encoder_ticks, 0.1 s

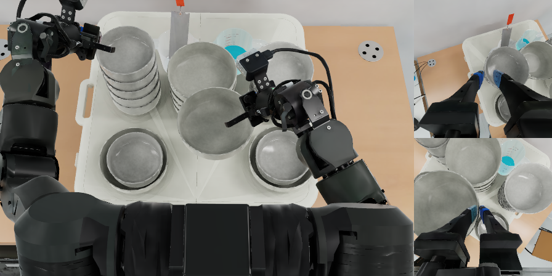R joints 24 23 -29 94 32 3 -69, 347 -68 185, 45 32 -83, 55 -84 -3, 4. L joints -46 -31 16 58 -40 -23 58, 464 237 236, 61 -24 -75, -33 -94 3, 19. Camera -95 11 981, 42 0 -91, 1 -100 1
2320,2310,1713,3122,2415,2085,1267,4,1529,1693,2236,2704,1596,1785,2709,19

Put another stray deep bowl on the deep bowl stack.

2438,2226,1717,3003,2372,2006,1244,0,1756,1632,2174,2964,1568,1894,2723,19
